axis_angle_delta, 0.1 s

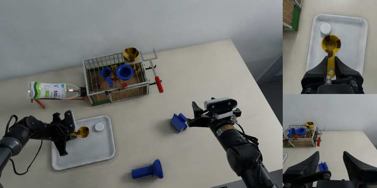R 305 -304 258, 89 -1 -46, 0 -100 1, 62. L 356 180 73, 10 -37 -92, -99 -13 -6, 18. Camera 68 -40 864, 46 -10 -88, -21 -98 0

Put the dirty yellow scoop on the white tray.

right position: 0.0 0.0 0.0; gripper: 6.2
left position: 1.4 -0.2 -0.8; rotation: -0.72 0.26 0.64 5.7; gripper: 0.4
